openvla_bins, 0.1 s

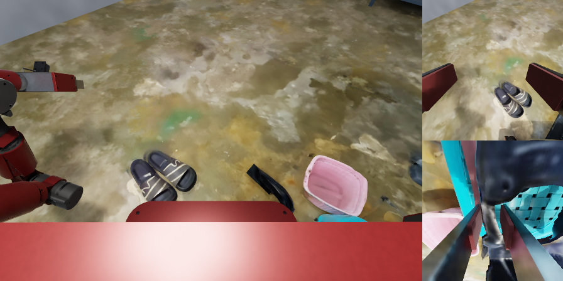R 607 353 691, -4 50 87, -60 68 -42, 23. L -437 -165 593, -4 -23 97, 100 -1 3, 92. Base. Camera 1008, 0 -56 -83

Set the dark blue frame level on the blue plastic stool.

128 129 129 128 128 128 0 128 128 128 128 128 128 254 128 128 128
